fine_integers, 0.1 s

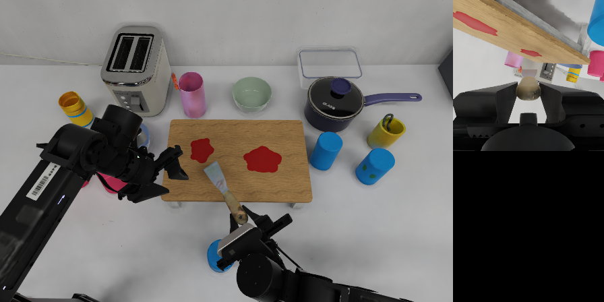R 211 -31 189, 84 36 -41, -50 82 -29, 28. L 271 110 212, 7 -53 -85, -34 79 -52, 55. Camera 43 -12 789, 47 1 -88, 1 -100 -1
21091,-3145,18868,-7145,18618,517,2781,27091,10982,21234,5408,-29383,8600,5533

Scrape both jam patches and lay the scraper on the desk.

21289,-2250,18886,-6451,19231,430,0,27883,14443,21059,4486,-30897,8393,5618
